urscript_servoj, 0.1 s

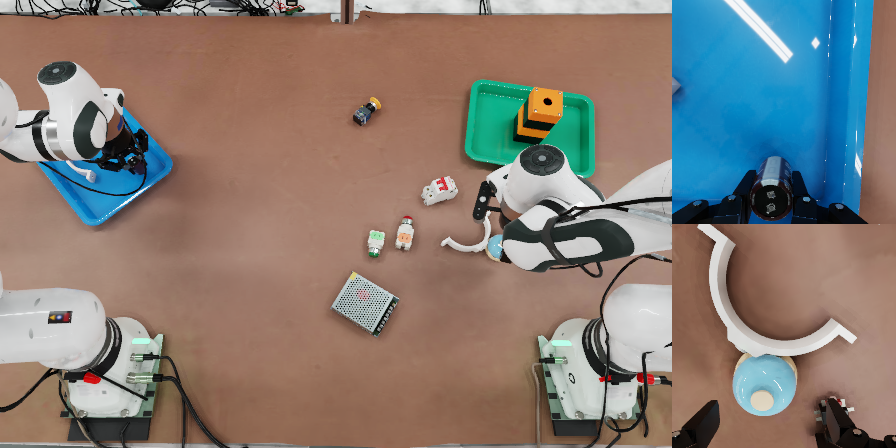R joints -14 -10 50 -168 2 153 -36, 246 -379 47, -4 -19 -98, 95 -32 2, 89. L joints 3 10 -2 -147 1 157 -42, 449 547 48, 0 0 -100, 69 -73 0, 32. Camera -92 23 1037, 36 1 -93, 1 -100 -1
servoj([-0.2361, -0.1697, 0.8769, -2.9327, 0.0309, 2.6785, -0.6265]) # right
rq_move(0) # right
servoj([0.0607, 0.1766, -0.0296, -2.5573, 0.0121, 2.7404, -0.7412]) # left
rq_move(163) # left

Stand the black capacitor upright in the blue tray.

servoj([-0.3929, 0.0340, 0.9189, -2.9131, -0.3735, 2.7819, -0.3202]) # right
servoj([0.0606, 0.2154, -0.0270, -2.5513, 0.0166, 2.7750, -0.7428]) # left
rq_move(255) # left
